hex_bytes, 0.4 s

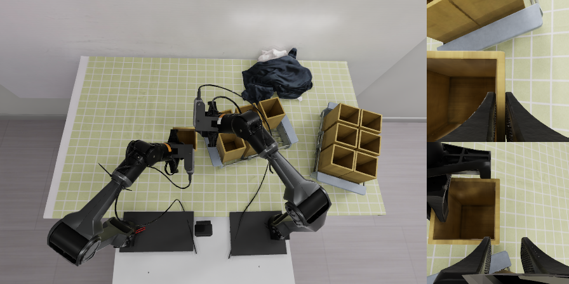R -20 718 327, -59 75 30, -1 -38 93, 30. L -70 792 259, 42 85 32, 2 34 -94, 6. Camera 982, 4 94 35, 100 -4 0

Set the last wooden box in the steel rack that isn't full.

7FC802802800800800B378048018027FB80480BFFF
